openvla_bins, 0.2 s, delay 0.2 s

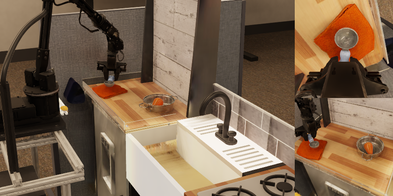R -122 -74 1518, -7 84 54, -100 -6 -3, 21. Camera 543, 1 -93 -37

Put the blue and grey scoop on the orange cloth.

128 133 131 127 128 129 45
